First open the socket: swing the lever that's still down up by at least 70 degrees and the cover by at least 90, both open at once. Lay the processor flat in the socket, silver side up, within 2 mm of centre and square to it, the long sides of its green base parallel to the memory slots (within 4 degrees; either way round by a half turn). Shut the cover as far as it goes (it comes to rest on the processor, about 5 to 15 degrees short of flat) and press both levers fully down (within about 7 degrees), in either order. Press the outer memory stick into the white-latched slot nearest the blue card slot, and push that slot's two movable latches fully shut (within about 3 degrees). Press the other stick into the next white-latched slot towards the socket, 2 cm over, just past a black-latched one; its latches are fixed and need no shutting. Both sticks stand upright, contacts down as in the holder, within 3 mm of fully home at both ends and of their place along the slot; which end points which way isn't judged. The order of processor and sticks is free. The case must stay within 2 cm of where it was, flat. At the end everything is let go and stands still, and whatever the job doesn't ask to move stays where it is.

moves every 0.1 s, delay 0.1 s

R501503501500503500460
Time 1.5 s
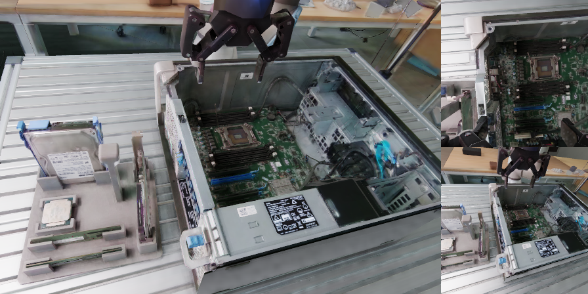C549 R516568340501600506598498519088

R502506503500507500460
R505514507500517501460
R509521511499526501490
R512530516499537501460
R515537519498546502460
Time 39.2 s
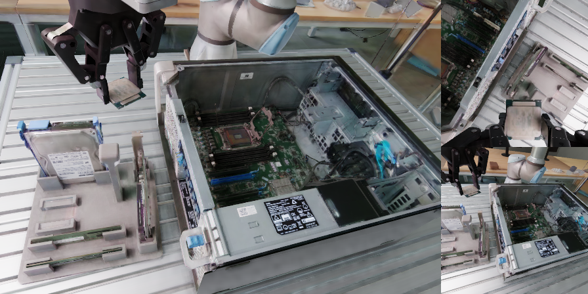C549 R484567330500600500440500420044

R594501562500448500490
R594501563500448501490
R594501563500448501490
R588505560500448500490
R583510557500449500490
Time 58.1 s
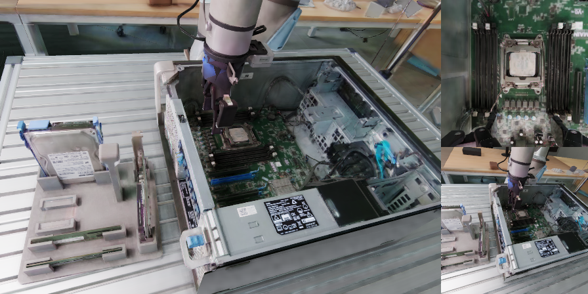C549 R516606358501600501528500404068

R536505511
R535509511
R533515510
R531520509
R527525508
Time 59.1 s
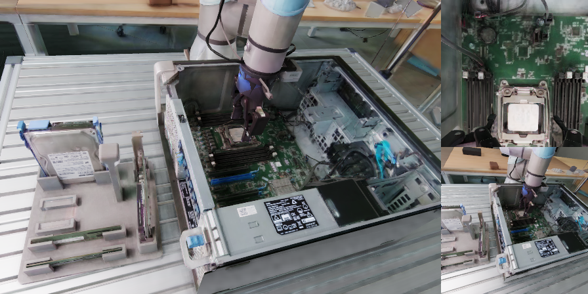C549 R533617363501600501528500404068

R503511501
R501507500
R500504500
hold
hold
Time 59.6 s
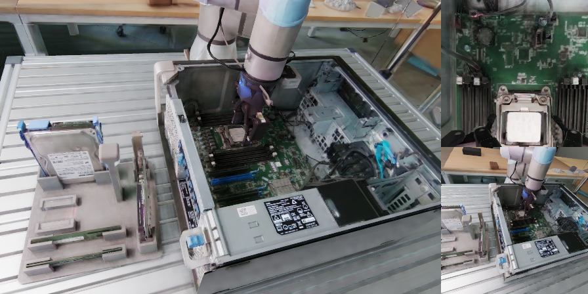C549 R534620363501600501528500404068

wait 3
R500499500
R500498500
R500496500
R500494500
R500483499
R500472499
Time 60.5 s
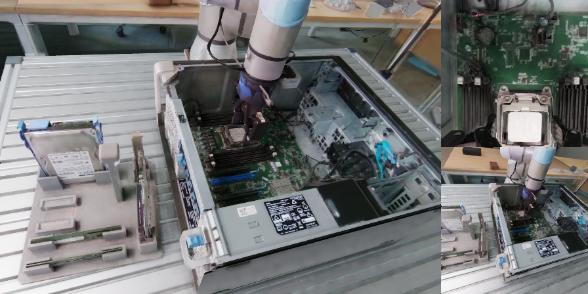C549 R534619363500600501528501404068

R500450499
R500431499
R500413500
R500400500
R499394499
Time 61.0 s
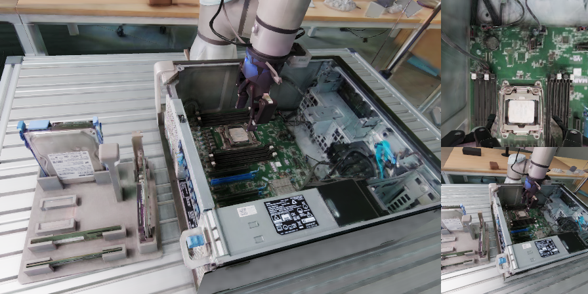C549 R534602362500600501528501404068

R497392498
R487404490499500500460
R477417482499500500460
R459439466499501500460
R445458453
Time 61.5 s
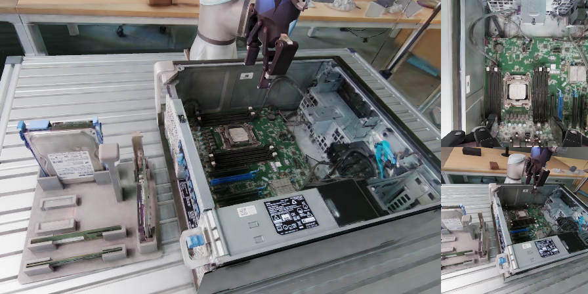C549 R530573359500600500528500404053

R432475441500501500466
R423486434500501500479
R418493429500501500491
R415496427500502500491
R413498426
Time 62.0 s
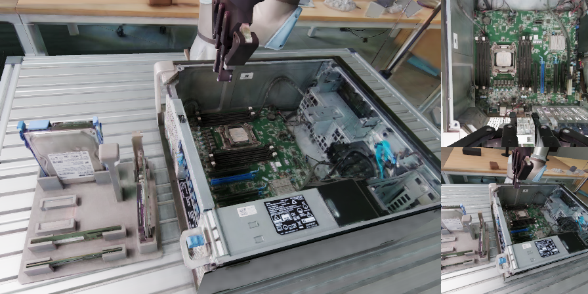C549 R509567341500600500527500404018

R413499425
R413500425
R413500425500501500500
R413501425
R413501425500502500500
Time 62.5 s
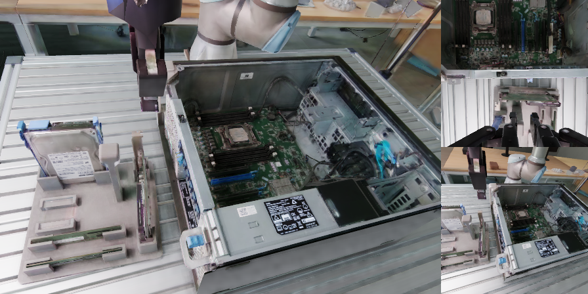C549 R483567318500600500526500403019

R420510431
R426518437
R442539451
R455556462
R471575475
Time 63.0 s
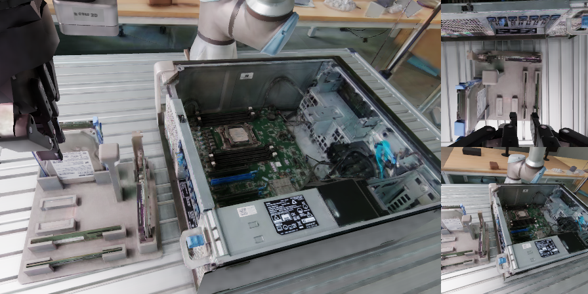C549 R462573299500600500524500403019

R483589485
R491589493
R496585497
R498567499
R500551500
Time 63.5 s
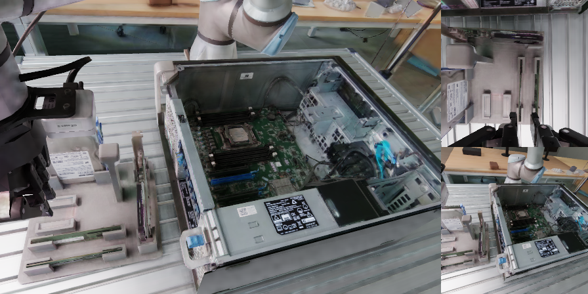C549 R457597295500600500524500403019

R500533500
R500520500
R500511500
R500506500
R501503500
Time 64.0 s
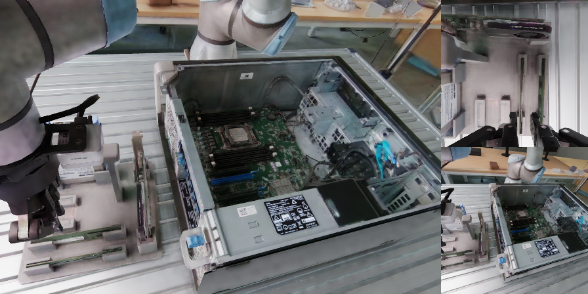C549 R457605295500600500524500403019

hold
hold
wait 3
R502504501
R505510501
R510523502
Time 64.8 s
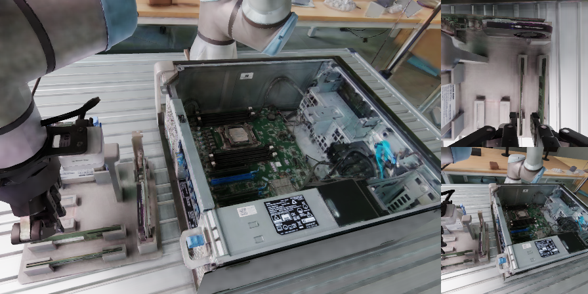C549 R458606295500600500524500403019

R514534502
R512538502
R509538501
R505532501
R503526500
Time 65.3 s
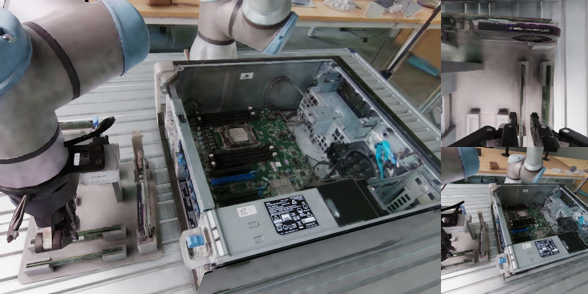C549 R461616296500600500524500403019

R501518500
R501511500
R500506500
R500503500
hold
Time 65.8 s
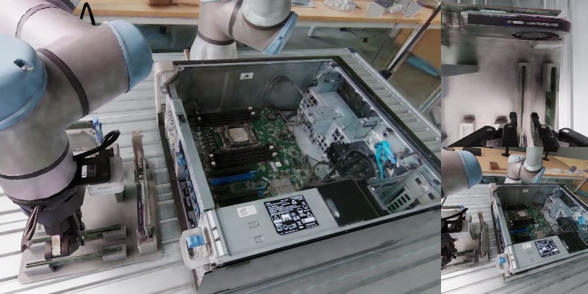C549 R461620296500600500524500403019

hold
hold
hold
R500500500500500500482
R500500500500500500482
R500500500500500500482
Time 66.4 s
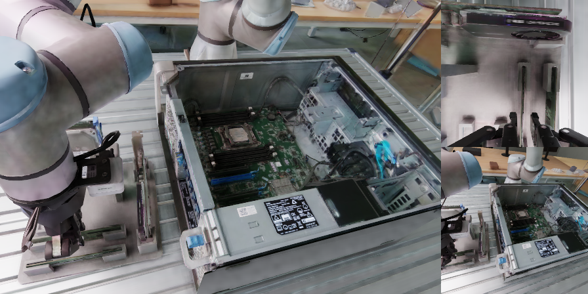C549 R461620296500600500524500403018

hold
hold
hold
hold
hold
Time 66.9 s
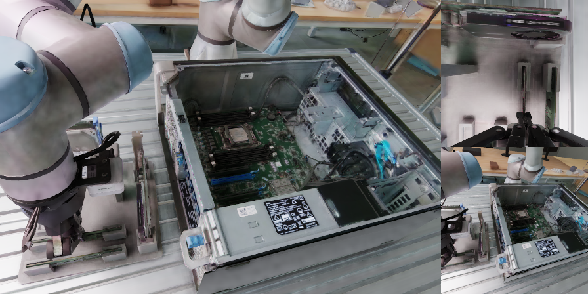C549 R461620296500600501524500403002

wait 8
R500495500
R500490500
R500482500
R500473500
R499460501
R498450504
R496448513
R493448522
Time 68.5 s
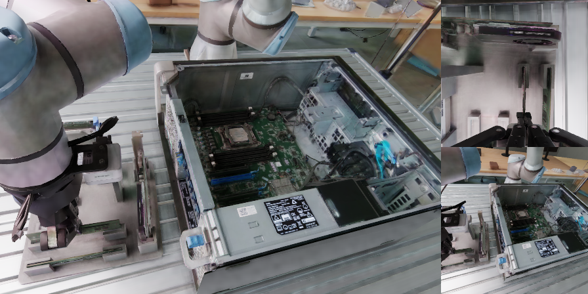C549 R461611297500600501524501403002

R493457524
R494466523
R496478517
R498486511
R498492506
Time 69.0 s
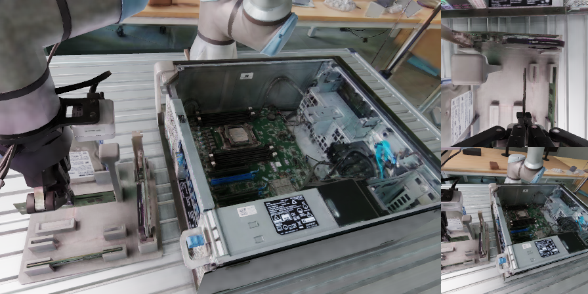C549 R459600303500600500524500403002

R499495503
R499497502
hold
hold
hold
